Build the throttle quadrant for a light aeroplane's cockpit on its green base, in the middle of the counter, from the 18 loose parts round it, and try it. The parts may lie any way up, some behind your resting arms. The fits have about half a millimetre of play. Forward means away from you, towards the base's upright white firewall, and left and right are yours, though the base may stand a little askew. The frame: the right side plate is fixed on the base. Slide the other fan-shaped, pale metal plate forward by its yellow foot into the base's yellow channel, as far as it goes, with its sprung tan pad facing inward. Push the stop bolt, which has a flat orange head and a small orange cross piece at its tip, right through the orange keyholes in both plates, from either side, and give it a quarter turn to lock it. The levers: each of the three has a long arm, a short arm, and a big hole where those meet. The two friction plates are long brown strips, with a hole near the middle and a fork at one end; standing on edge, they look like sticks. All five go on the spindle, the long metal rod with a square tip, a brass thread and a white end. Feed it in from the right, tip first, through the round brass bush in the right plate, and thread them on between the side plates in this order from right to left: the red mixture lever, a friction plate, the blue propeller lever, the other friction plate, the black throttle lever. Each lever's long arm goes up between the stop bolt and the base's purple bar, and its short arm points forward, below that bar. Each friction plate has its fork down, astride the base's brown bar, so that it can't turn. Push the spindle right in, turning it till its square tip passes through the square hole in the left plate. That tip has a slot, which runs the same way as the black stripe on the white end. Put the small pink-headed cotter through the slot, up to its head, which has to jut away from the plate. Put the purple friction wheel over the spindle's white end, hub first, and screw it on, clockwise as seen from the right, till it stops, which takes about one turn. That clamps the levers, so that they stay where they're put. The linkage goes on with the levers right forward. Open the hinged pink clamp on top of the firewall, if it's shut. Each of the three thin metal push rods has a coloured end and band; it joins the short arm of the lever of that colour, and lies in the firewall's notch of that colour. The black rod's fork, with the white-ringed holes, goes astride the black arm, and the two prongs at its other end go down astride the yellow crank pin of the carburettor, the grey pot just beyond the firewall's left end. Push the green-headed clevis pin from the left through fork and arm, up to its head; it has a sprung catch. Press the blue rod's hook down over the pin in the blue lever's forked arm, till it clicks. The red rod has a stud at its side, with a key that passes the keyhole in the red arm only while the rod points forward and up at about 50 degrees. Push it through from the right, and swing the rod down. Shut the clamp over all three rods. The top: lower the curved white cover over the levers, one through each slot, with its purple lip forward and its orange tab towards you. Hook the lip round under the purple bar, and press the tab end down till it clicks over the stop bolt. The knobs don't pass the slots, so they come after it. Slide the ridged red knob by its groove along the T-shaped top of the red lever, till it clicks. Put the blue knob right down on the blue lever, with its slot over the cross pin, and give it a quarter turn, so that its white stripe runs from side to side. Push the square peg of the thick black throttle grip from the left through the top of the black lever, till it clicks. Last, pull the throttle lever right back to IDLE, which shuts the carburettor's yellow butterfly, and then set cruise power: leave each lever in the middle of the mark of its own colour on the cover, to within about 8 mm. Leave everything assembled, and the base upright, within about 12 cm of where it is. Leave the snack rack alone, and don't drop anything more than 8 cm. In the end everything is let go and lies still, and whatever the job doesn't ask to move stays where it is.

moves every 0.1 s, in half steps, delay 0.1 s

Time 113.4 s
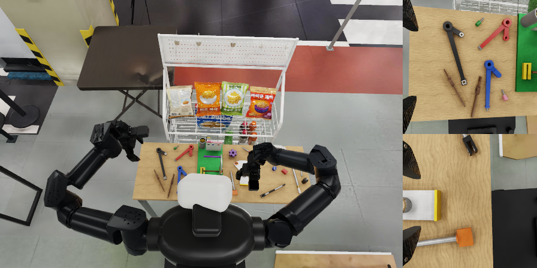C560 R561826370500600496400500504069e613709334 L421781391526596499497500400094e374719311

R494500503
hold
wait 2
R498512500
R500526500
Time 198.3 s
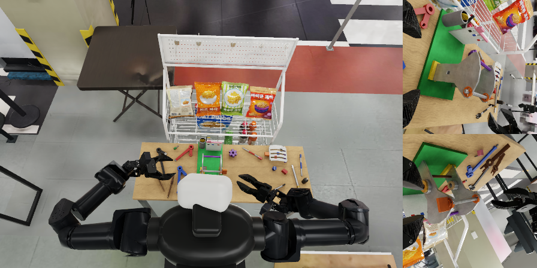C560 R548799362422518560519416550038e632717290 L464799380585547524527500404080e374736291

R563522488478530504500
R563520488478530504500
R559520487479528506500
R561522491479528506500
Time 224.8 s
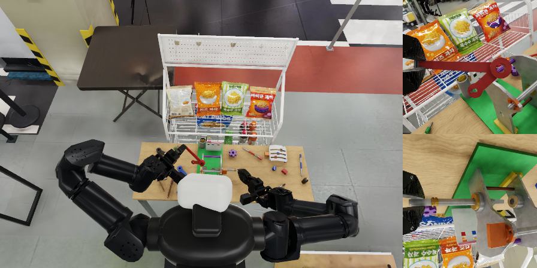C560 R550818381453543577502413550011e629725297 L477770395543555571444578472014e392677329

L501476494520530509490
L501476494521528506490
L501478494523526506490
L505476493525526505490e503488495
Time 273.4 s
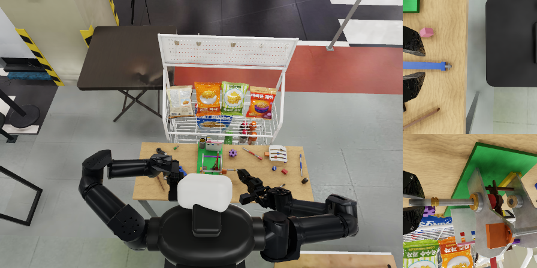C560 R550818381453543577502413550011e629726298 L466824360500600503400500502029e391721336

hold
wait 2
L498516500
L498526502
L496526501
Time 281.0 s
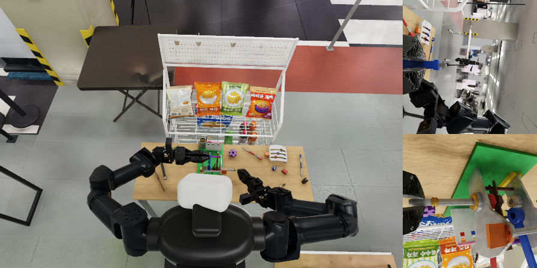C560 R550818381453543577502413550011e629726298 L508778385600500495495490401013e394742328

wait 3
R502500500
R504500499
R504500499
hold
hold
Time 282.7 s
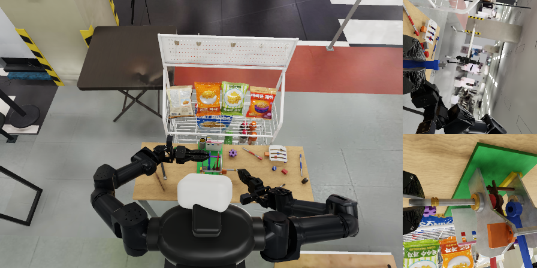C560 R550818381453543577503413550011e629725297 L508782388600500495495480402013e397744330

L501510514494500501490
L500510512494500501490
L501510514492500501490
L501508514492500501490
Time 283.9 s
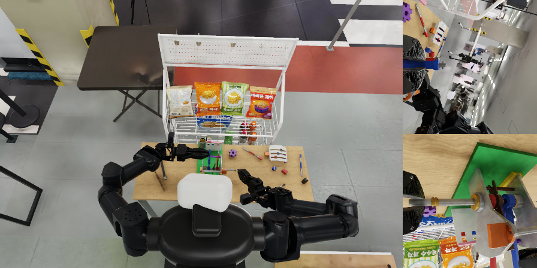C560 R550818381453543577503413550011e629725297 L508789394600500494494467406013e403746334

L501498504
L500496502
L498496502
L498496502
L499498504
L498498502
L498496502
L500496502
L499498504
L498498502
L500496502
L500496502
L499498504
L499498504
L498496502
L500496502
L500496502
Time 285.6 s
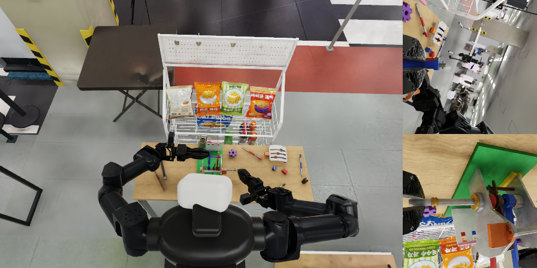C560 R550818381453543577503413550011e629725297 L508789394600500494494467406013e403746334

L499498504
L499498504
L499498504
L500496502
L500496502
L500494502
L501494504
L499494504
L499496504
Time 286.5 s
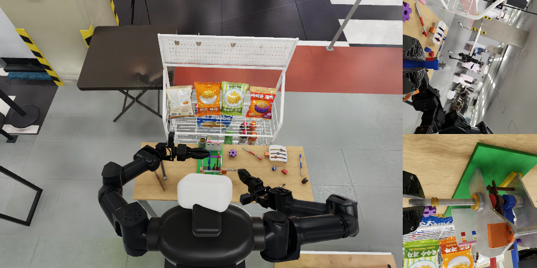C560 R550818381453543577503413550011e629725297 L508788394600500494494467406013e403746334

L499498504
L499498504
L499496504
L500496502
L500496502
L498498502
L499498504
L499498504
L499498504
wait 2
R494500501
R488500500
R488500500
R488500500
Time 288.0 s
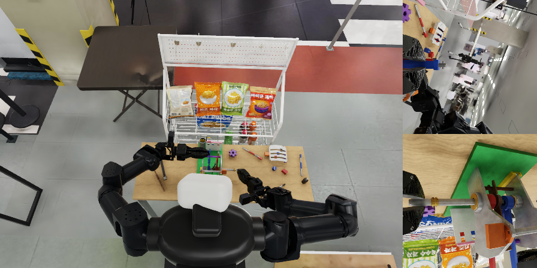C560 R549818382453543577502413549011e629726298 L508788394600500494494467406013e403746334

R486500501
R488500500
R500500500
R500500500
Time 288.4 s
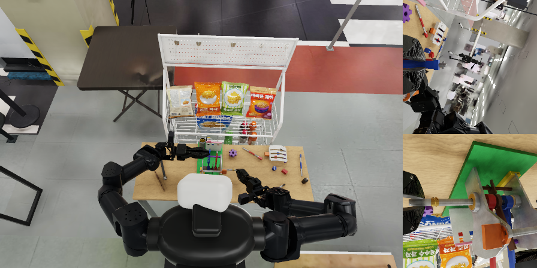C560 R548818382453543577502413549011e629726298 L508788394600500494494467406013e403746334

hold
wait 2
R498500500 L500500498
R500500500 L499502496
L499502496
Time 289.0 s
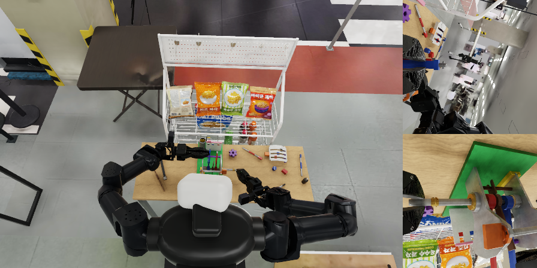C560 R548818382453543577502413549011e629726298 L508788394600500494494467406013e403746334

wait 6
R496500501
R490500500
R484500501
R484500501
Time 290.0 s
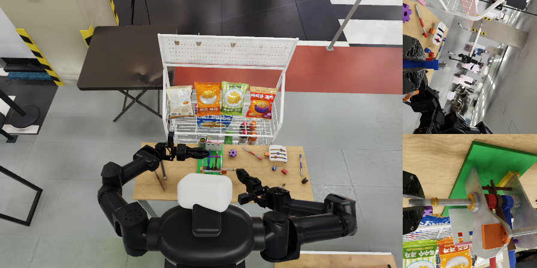C560 R547818382453543577502413550011e628727299 L508788394600500494494467406013e403746334

R490500500
R496500499
hold
hold
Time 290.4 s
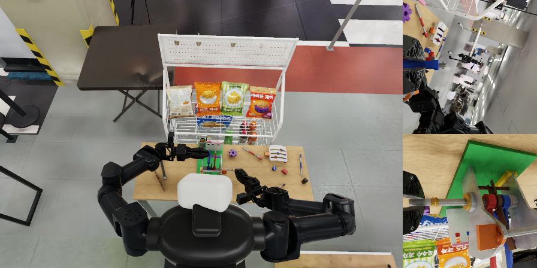C560 R546818382453543577502413550011e628727299 L508788394600500494494467406013e403746334

L500500502500500500514
L500500502500500500510
L500500502500500500508
hold
hold
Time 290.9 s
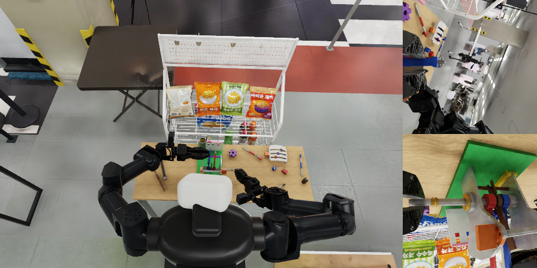C560 R546818382453543577502413550011e628728299 L508788394600500494494467406021e403746334

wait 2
R498500500 L492498501
R496500501 L488496500
R496500501 L486494503
R496500501 L488492502
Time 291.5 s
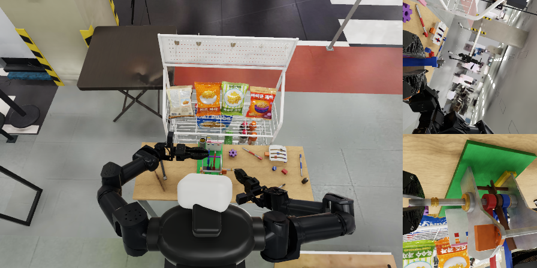C560 R545818382453543577502413550011e628728300 L507788394600500494494467406021e402746333

R496500501 L486490503
R496500501 L486492501
R496500501 L486492501
L488494500
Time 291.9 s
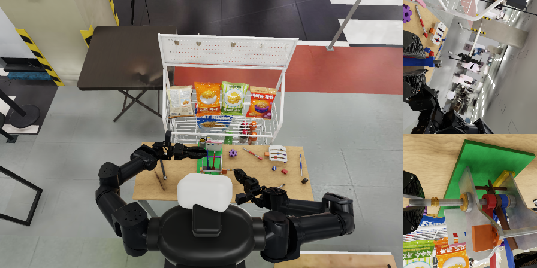C560 R544818382453543577502413549011e628728300 L504786394600500494494467406021e401745333

R498500500 L488492502
R496500501 L488492502
R496500501 L486492503
R496500501 L486492501
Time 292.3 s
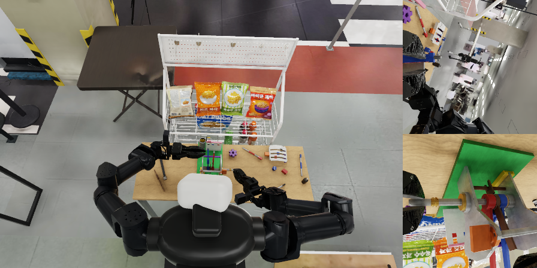C560 R544818382453543577503413549011e628729300 L502785394600500494494467406021e399744332

R496500501 L486492501
R496500501 L486492503
R496500501 L488492502
L488494502
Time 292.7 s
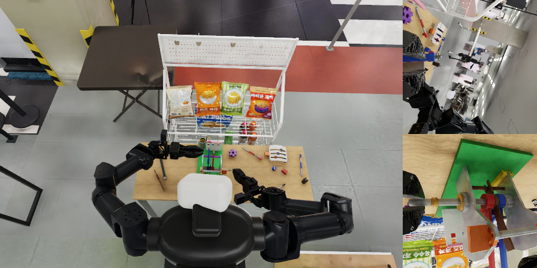C560 R543818382453543577503413549011e627729301 L499784394600500494494467406021e398743332

L494496501
hold
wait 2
R506500501
R510500500
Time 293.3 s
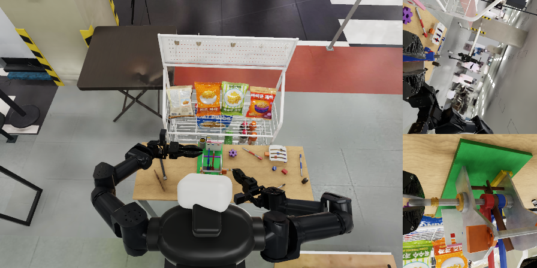C560 R543818382453543577503413550011e627729301 L498783394600500494494467406021e397742331

R514500499
R516500499
R518500501
R516500501
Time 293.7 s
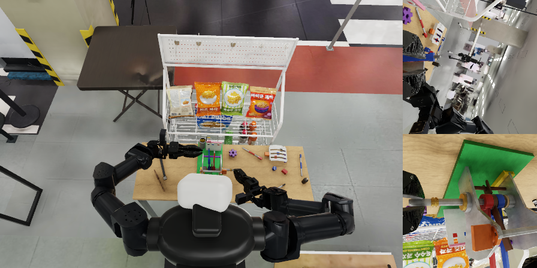C560 R545818382453543577503413550011e628728300 L498783394600500494494467406021e397742331

R516500501
R518500501
R516500501
R516500501
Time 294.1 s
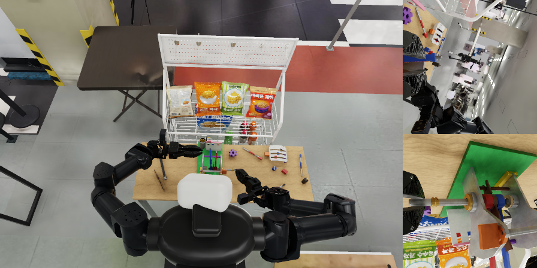C560 R547818381452543577503413550011e629727299 L498783395600500494494467406021e397742331

R518500501
R518500501
R513500502
R507500503
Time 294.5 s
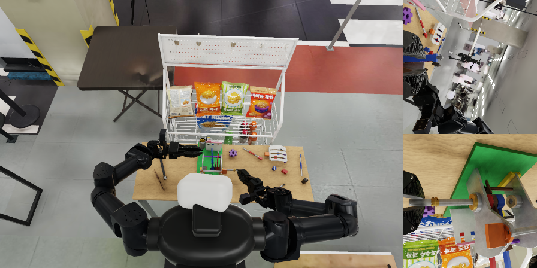C560 R550818381452543577503413550011e629726298 L498783395600500494494467406021e397742331

R504500501
R504500501
R504500501
R504500501
R504500501
R504500501
R504500501
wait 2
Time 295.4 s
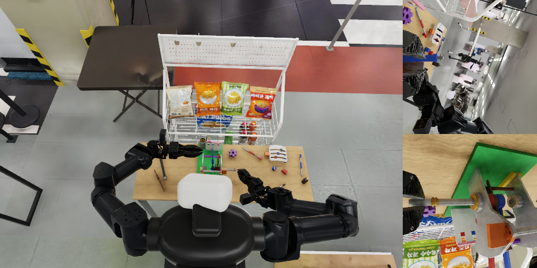C560 R550818381453543577503413550011e629725298 L498783395600500494494467406021e396742330

hold
L486512488499484504500
L474524478496470509500
L468536461494468511500
L476534458496468511500
L474532460494468509500
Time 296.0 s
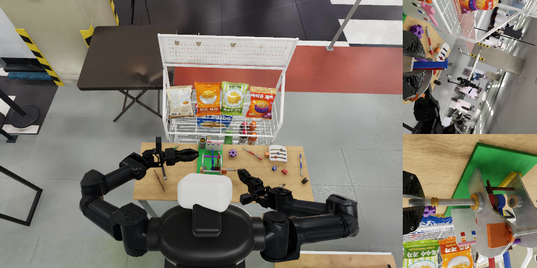C560 R550818381453543577503413550011e629725298 L493788392598507516518466408021e386739320

L474532460494468509500
L472532460494468511500
L474534458494468509500
L475532462496468509500
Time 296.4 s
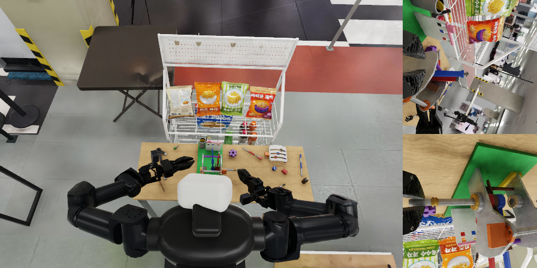C560 R550818381453543577503413550011e629725298 L486794386590516541544466417021e378736309

L474534460494468509500
L473532462494466509500
L474534460494468509500
L474534460494468509500
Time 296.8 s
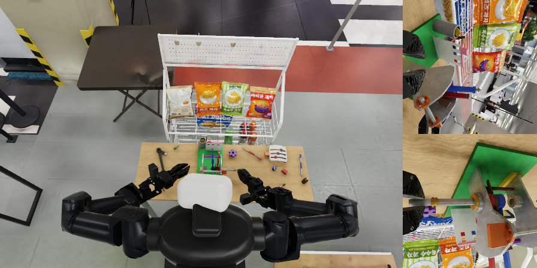C560 R550818381453543577503413550011e629725298 L479800381575524562566468433021e375735301

L472534460494468511500e500516467
L474532460494468509500e503522471
L473530464496466509500
L477530464496466509500
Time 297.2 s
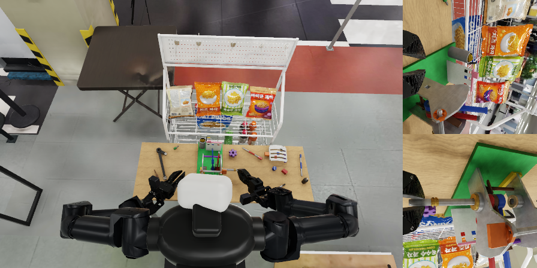C560 R550818381453543577503413550011e629725298 L472806374554531578584472454021e375738295

L479534461494468509500
L477532462494468509500
L475530464494468509500
L477532464496468509500
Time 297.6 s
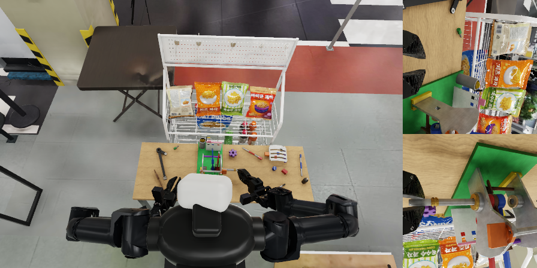C560 R550818381453543577503413550011e629725298 L465812368529537588595479478021e379746294

L475532464496466509500
L475532464496466509500
L476530468496468509500
L474532468496468509500e538548463
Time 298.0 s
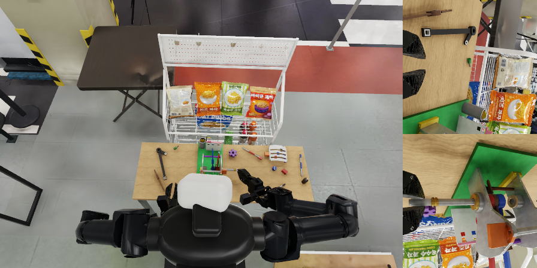C560 R550818381453543577503413550011e629725298 L459819361502541591599486504021e385755291

L472532469496466511500e542548452
L482522477497480507500
L488516482497484505500
L480518481497478507500
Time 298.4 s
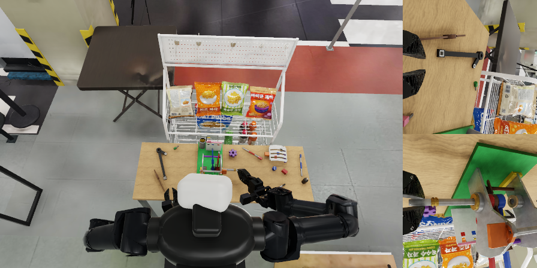C560 R550818381453543577503413550011e629725298 L454823356481543588597493524021e392763285

L486518480497480505500e534528451
L492512487499488504500e522516445
L489512486498488502500
L490510490498488502500
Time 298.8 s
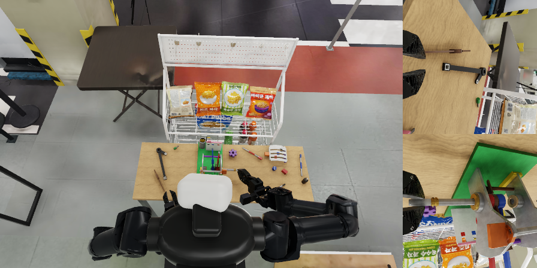C560 R550818381453543577503413550011e629725298 L450826353468543584593497537021e398768277

L492510489498490502500
L492510487499490504500e523510457
L492510487499490504500e524510455
L492512487498490502500
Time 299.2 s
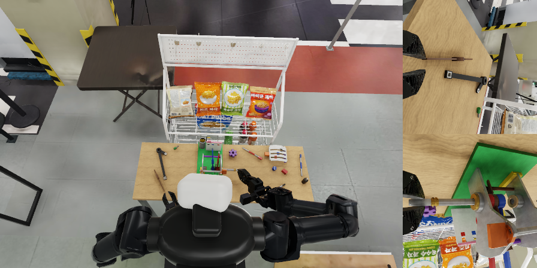C560 R550818381453543577503413550011e629725298 L449828352462543582590499543021e401770273

L492510491498492502500
L497506494e514502475
L499502496e508500478
L499502494
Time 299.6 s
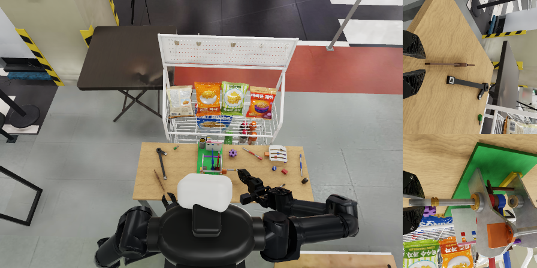C560 R550818381453543577503413550011e629725298 L448829350457543579588501547021e405771268

hold
hold
L494506511
L490510522
L486508525e510502480
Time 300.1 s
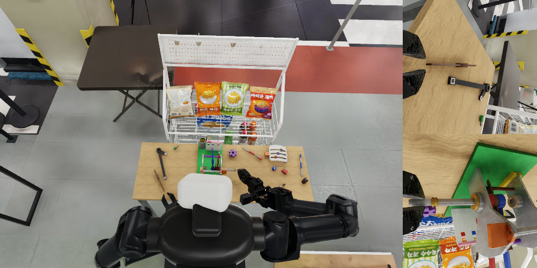C560 R550818381453543577503413550011e629725298 L447830351458543580588500547021e405771267

L490508520e517502468
L490510510
L492508512
L494506511e514500477
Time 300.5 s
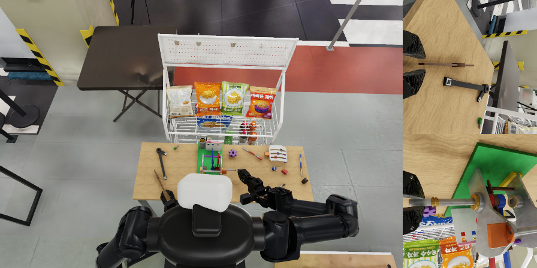C560 R550818381453543577503413550011e629725298 L445832356457543580588501547021e407771264

L496504511e519500468
L491506506
L492506510
L495506507
